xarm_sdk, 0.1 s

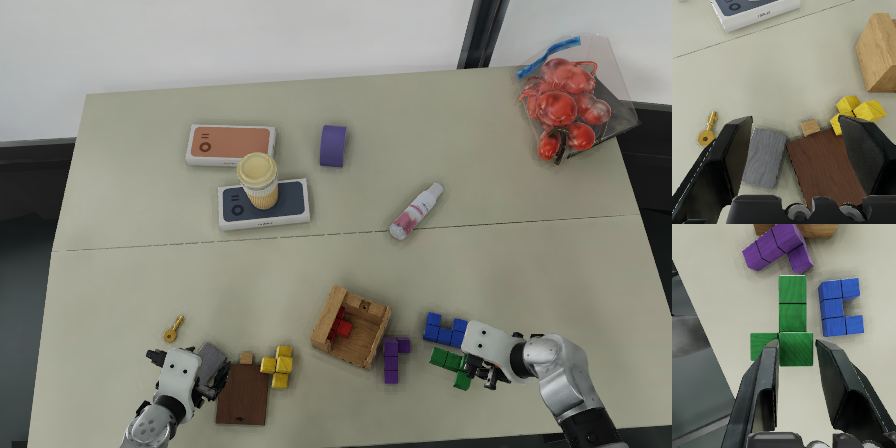R 255 -204 119, 16 51 -84, 95 -32 -2, 23. L 249 217 127, 78 -29 -56, -35 -94 -1, 60. Camera 48 -8 1058, 43 3 -90, 3 -100 -2
right.set_servo_cartesian([255.0, -203.7, 119.0, -178.7, -32.5, 70.7])
right.set_gripper_position(243)
left.set_servo_cartesian([249.1, 217.0, 127.1, -179.3, -55.9, -21.1])
left.set_gripper_position(624)

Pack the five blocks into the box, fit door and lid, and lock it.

right.set_servo_cartesian([274.3, -168.2, 134.7, -179.1, -34.5, 69.9])
right.set_gripper_position(94)
left.set_servo_cartesian([249.2, 217.0, 127.2, -179.2, -55.8, -21.3])
left.set_gripper_position(625)
